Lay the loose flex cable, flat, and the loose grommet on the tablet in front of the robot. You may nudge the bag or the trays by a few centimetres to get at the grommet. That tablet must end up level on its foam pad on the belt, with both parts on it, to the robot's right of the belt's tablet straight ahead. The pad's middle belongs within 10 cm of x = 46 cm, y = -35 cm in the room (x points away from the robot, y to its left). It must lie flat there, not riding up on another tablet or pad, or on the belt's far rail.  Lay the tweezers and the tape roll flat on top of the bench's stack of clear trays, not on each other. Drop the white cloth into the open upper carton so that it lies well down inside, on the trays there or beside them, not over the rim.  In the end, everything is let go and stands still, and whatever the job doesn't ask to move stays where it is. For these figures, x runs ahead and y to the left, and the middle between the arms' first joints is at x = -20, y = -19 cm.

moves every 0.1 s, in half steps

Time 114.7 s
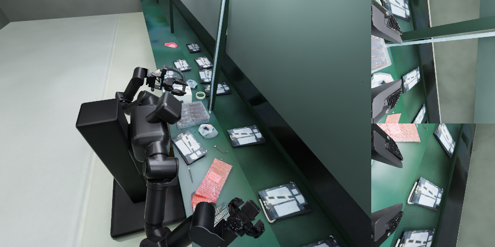C548 R576712305565560546559498419082e471711275 L506677486596527496496501400082e391708477

L512504486502512501500
L524508472504522502500
L542510450506536510500
L554514436509548518500
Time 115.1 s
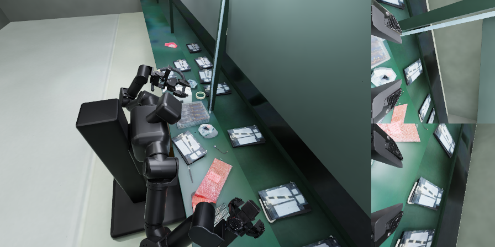C548 R576712305565560546559498419082e471711275 L512678479592532479476505403082e397703488

L558518424515550528460
L555518421519548533460
L552522419525544538460
L548524421530540543460
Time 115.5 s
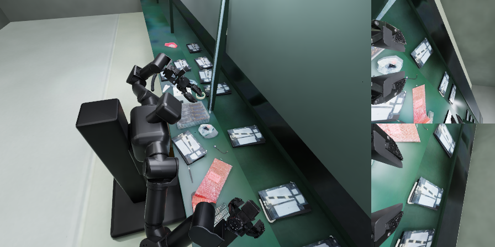C548 R576712305565560546559498419082e471711275 L523682463571557459445509417043e417675512

L546532418536536544464
L547534419538530543475
L547550414540526544486
L550564413543524543495
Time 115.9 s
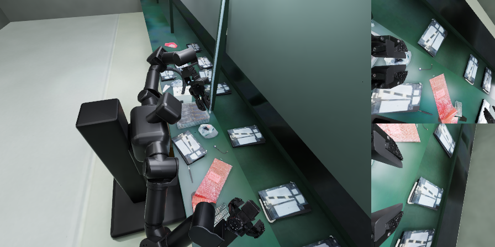C548 R576712305565560546559498419082e471711275 L534689446542585468427511433014e457644515

L546586416538516540500
L545598422531508535500
L542610434523500530500
L541616440518496525500e607478396
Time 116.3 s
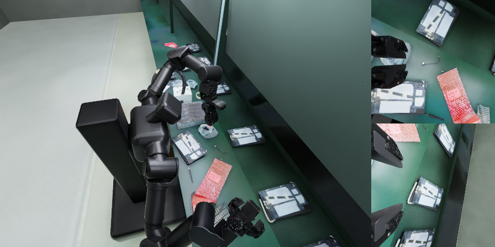C548 R576712305565560546559498419082e471711275 L544709430520597485421506438014e489632495

L536622449513492523500e590500407
L534624457511492517500
L528622465506490514500
L520620466502492513500
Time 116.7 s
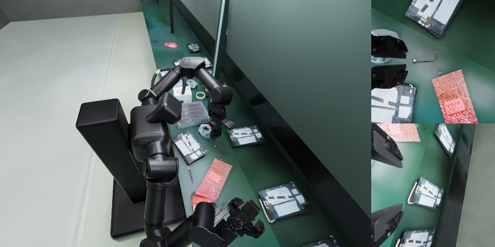C548 R576712305565560546559498419082e471711275 L551733421509599492425502434014e505636479

L513594480501494507500
L504568488
L504532497
L500512500
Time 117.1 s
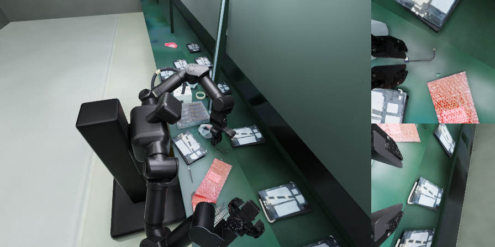C548 R576712305565560546559498419082e471711275 L552744419507599492426500433014e510643476

hold
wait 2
L505520496499496502500
L508540493501492503500
L503546495504494502500
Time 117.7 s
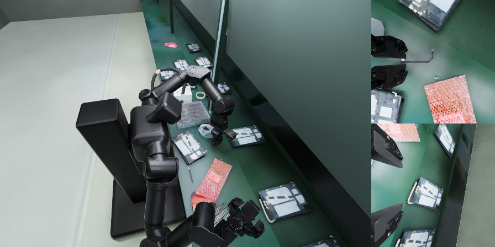C548 R576712305565560546559498419082e471711275 L554749418507599493428500431014e511646474

L500538496
L499528497
L501522498e504528505
L500514500e503526506
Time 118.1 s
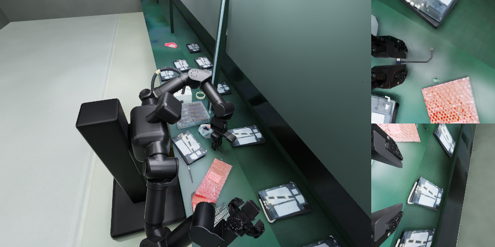C548 R576712305565560546559498419082e471711275 L554754418507600494428501430014e512650473

L499506497
L498504499499500502486
L498504499499500502486
L499506502500500500492
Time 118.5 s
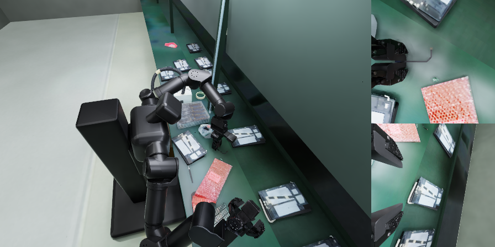C548 R576712305565560546559498419082e471711275 L554754417506600493428499430004e512651474

L498506504
L499506502
L499506502
L498506504
L498506504
L499506502
L499506502
L498506504
L498506504
L499506502
L499506502
L498506504
L495486504
L493468505
L462452507500506500496
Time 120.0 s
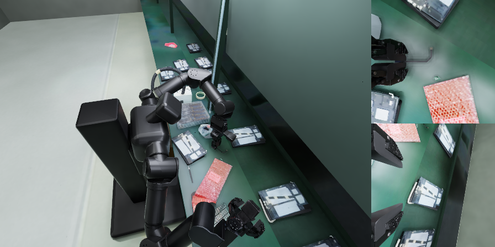C548 R576712305565560546559498419082e471711275 L552751418506600493428499431005e511649476

L435448507501512498496
L404456506500516500496
L389462505500518500496
L380472500500518500496
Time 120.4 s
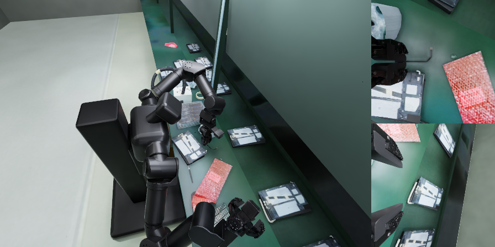C548 R576712305565560546559498419082e471711275 L532743419505600493421499439005e504643484

L380478496500518500496
L394496496500514500496
L410508495499512497496
L444520500500508500496
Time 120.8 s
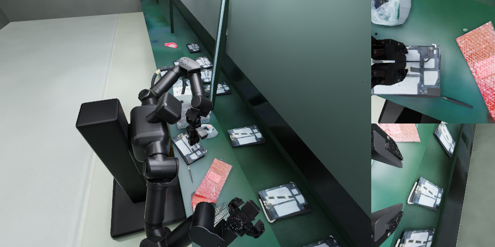C548 R576712305565560546559498419082e471711275 L512742418505600492416500446005e500641489

L472524501
L493524501
L493522501e505524503
L496512500500500500514
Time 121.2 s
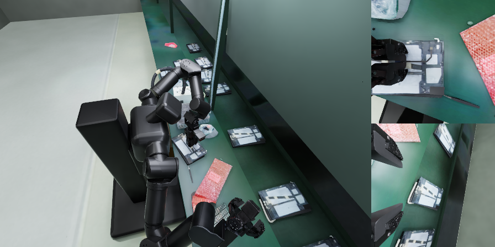C548 R576712305565560546559498419082e471711275 L510747418505600492415500447005e501644490

L496502498499500502513
L500498500500500500510
L500500500500500500505
hold
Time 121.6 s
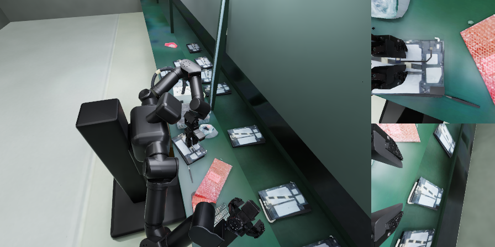C548 R576712305565560546559498419082e471711275 L510747418505600492415500447016e501645490

hold
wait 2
L501486507500506500500
L502472513500512500500
L513472527499530497500
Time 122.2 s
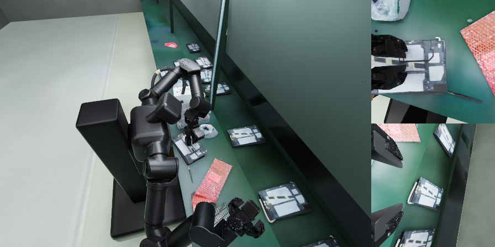C548 R576712305565560546559498419082e471711275 L510744420503600491411499454017e500645492

L519482542499546497500
L520490544499550497500
L515494540501552498500
L512496533501546498500e475520530
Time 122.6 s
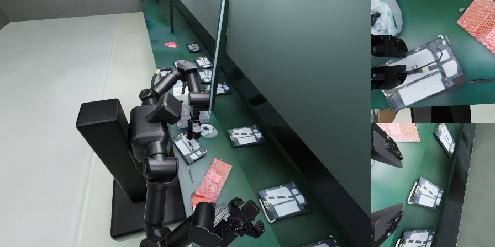C548 R576712305565560546559498419082e471711275 L513742429500600491401499489017e495651498

L508498527501540498500e465488527
L507496538506544497500
L507496542508546497500
L506496548511554497500
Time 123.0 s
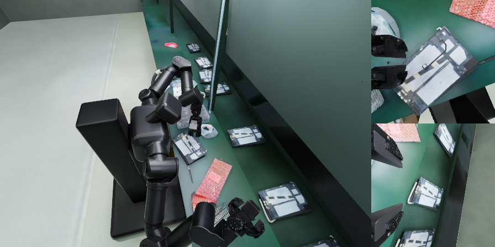C548 R576712305565560546559498419082e471711275 L515741435498600494403500524017e487646504

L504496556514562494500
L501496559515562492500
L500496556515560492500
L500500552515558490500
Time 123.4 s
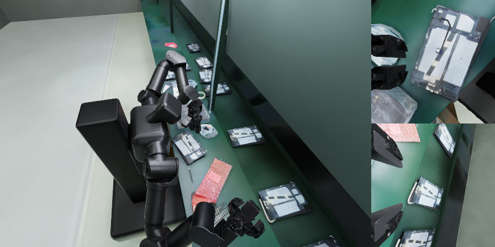C548 R576712305565560546559498419082e471711275 L516740445504600504424501565017e476639508

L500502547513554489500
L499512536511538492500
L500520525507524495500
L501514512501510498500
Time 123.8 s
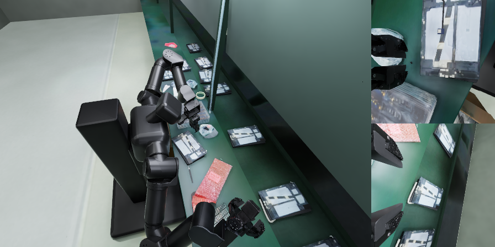C548 R576712305565560546559498419082e471711275 L516743451511599508443500582017e470637510

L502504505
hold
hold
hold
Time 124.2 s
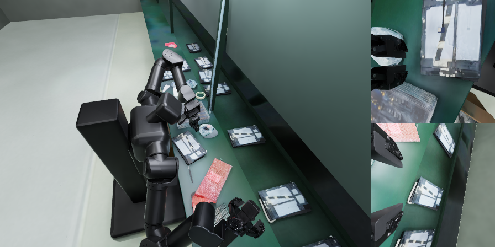C548 R576712305565560546559498419082e471711275 L516743452511599508443500582017e469638510

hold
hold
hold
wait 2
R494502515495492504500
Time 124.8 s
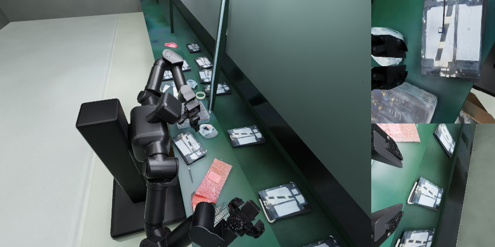C548 R576712305565560546560498420082e472710274 L517743452511599508443500582017e469638510

R487504529489484508500
R477510551479472514500
R469514567473462517500
R466518577467456515500
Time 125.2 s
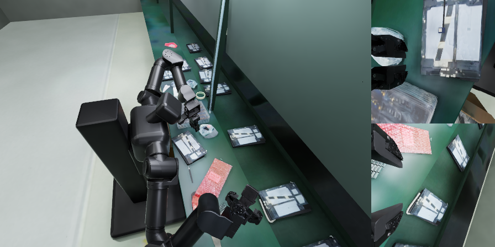C548 R571713316548573548576492435082e478698267 L517743452511599508443500582017e469638510

R467524580464456513500
R464528585464454508460
R465528583464454504460e558406485
R462532586464454499460e561404491
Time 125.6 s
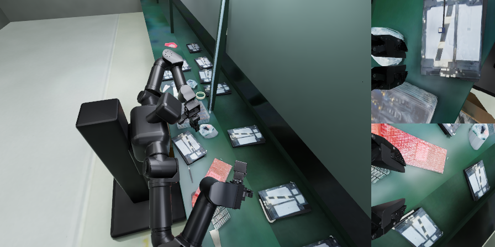C548 R565718334530587540593483467056e489679263 L517743452511599508443500582017e469638510

R462532584465456493460
R455534589468456488460
R454532587467456481462
R451532585473460474476
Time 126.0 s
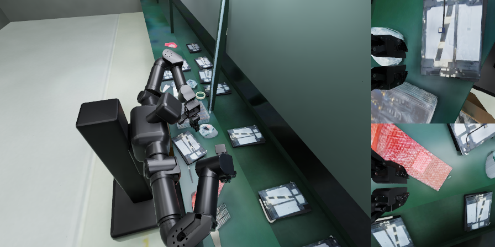C548 R556724353531591528594467501004e503649269 L517743452511599508443500582017e469638510

R443536587476462472491e579362594
R435538585483464473500
R435534585487464473500
R436534579492468473500
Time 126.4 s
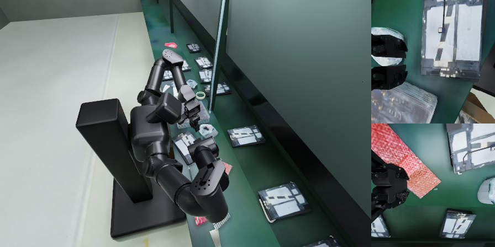C548 R545731370545585527581448527000e520627293 L517743452511599508443500582017e469638510

R437532577496470473500
R437536568499474477500
R441540561500478479500
R454540541500486487500
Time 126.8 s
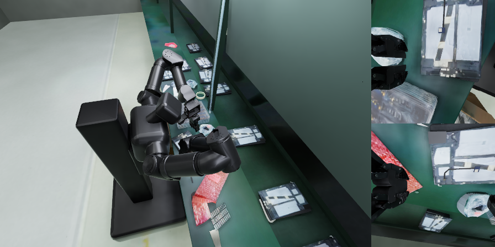C548 R534737384555576536564435540000e534624326 L517743452511599508443500582017e469638510

R468538526499490493500
R486524509e523542533
R495510502e513526500
hold
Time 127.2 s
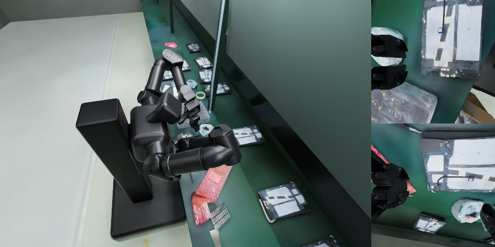C548 R531741386555575537562434542000e538630335 L517743452511599508443500582017e469638510

hold
hold
hold
L498500499500502500500e498494499
L491498495498508499500e490484497
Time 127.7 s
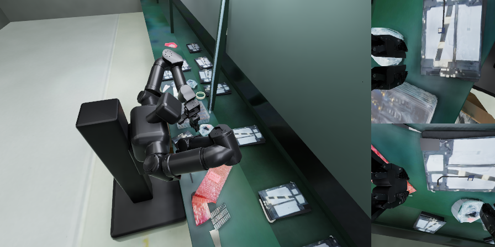C548 R532741387555575537562434542000e538630335 L516743452512599507444501583017e468637510

L481496492494514499500e475472496
L470492489489520499500e460462495
L458488485485520499500e447456493
L448484479481520501500e437454492
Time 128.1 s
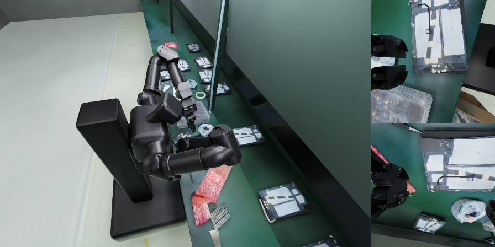C548 R532741387555575537562434542000e538630335 L509741447512599494456511589017e460630509

L438480472477518501500e430458491
L433474465472516501500e424464489
L428470460471514503500e422472489
L436468459471510503500e429480490
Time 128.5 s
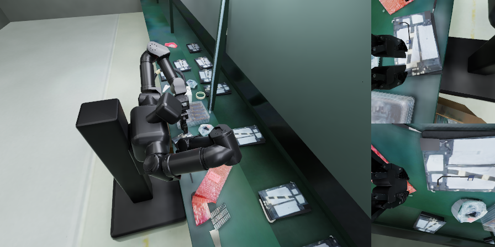C548 R532741387555575537562434542000e538630335 L496736439509596472466530589017e446623507

L444468461473506504500e438486490
L456472468480504503500e453492491
L474482480488502501500e471496494
L489494492e488498498
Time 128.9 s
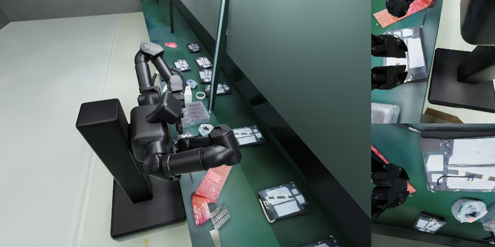C548 R532741387555575537562434542000e538630335 L488731433507591459468541586017e437622506

L496500500
L496500500
hold
L496502500
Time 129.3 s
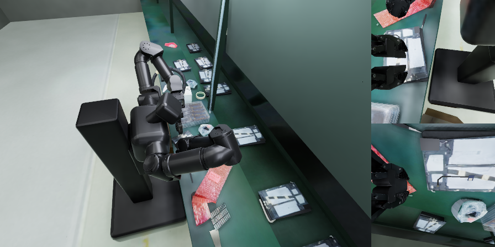C548 R532741387555575537562434542000e538630335 L488731433507591459468541586017e436622506

L496502500
hold
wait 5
R496506507 L500518500
R493514514 L498536499
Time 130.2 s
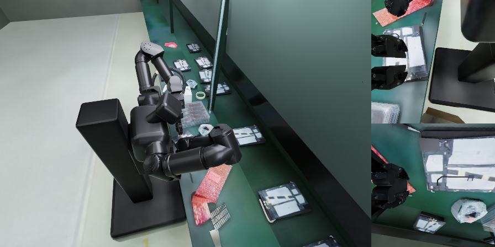C548 R531741387556575537562433542000e539632337 L488734433507591460469540586017e438623507

R488520519e516538524 L496546495499498502540
R488522519e517544523 L494550495499496502540
R485526519 L494552495499498502540
R488526519 L491552495498498504539
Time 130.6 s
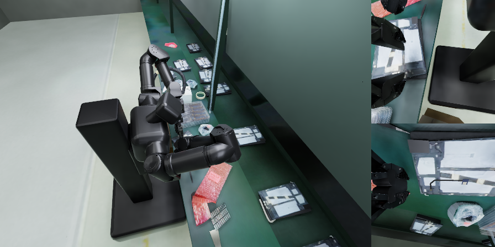C548 R529746391556574537561433542000e541639343 L488744433508591460468540586060e444631512

R491530513 L495552497498498504527
R493536510e515554510 L498554499499498502517e515570528
R494528508e514552503 L500538496500498500507e506562523
R494522508 L502522492
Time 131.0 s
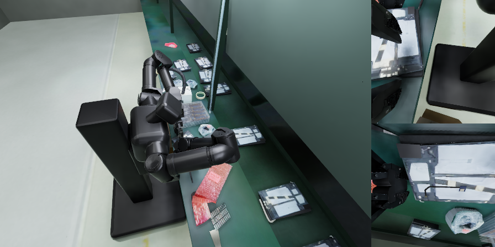C548 R528752393555575537562434542000e543647347 L487752432507591460467540585083e447642516

R494508511 L505510491
R493502512 L506504492
R493500514e502516505 L509502491
R493500514e503518504 L511500488e498532508
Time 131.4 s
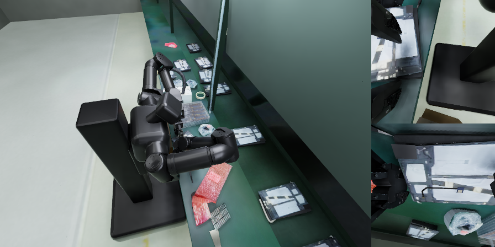C548 R527752395556575536562434543000e544650348 L487754431507592461467539586083e448646517

R493500514 L510498489e495526506
R494500511 L509498491
R497488510 L510486494
R497476510 L512474495
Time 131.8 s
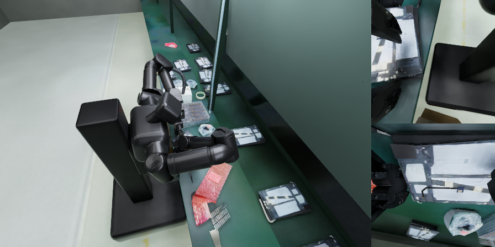C548 R527751395556575535562434543000e544650348 L488753430506592461466539586083e447648518

R499468511 L514468496
R501468512 L514466496
R499480511 L512478495
R497490510 L510490494e492506503
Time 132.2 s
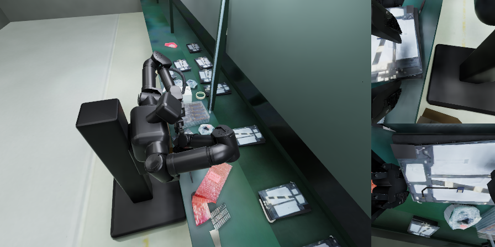C548 R527747395556575535562434543000e543646347 L489749431506592461466539586083e446644517

R494496508 L508494493e494510503
R495496509 L508494493
R494496511 L508494493
R494496511 L508494493
R494496511 L510494494
R497496510 L510494494
R497496510 L510494494
R496496512 L510496494
R496496512 L509496496
R496496512 L509494496
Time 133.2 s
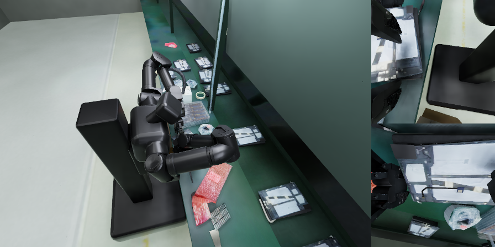C548 R527747395556575535562434543000e543646347 L488749431506592461466539586083e445645517

R496496512 L510494494
R496496512 L510496494
R496496512 L508496493
R494496511 L509494496
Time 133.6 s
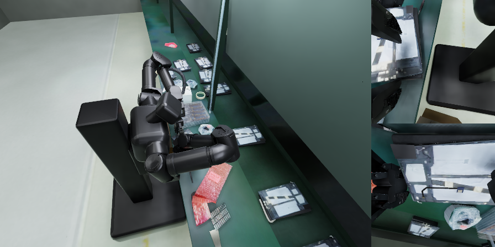C548 R527747395556575535562434543000e543646347 L488749431506592461466539586083e445645517

R494496511 L509494496
R495496509 L510494494
R495496509 L508496493
R495496509 L508496493
